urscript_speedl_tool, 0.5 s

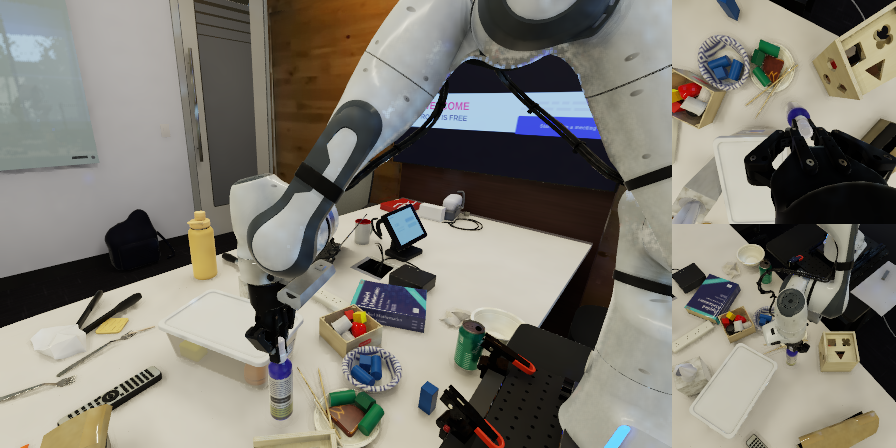R -99 455 521, 10 99 -5, -42 0 -91, 24. Camera 642, 1 34 94, 100 -3 0

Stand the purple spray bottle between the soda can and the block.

speedl(in_tool([0.073, -0.066, -0.067, 0.00, 0.00, 0.03]), a=5)
rq_move(255)
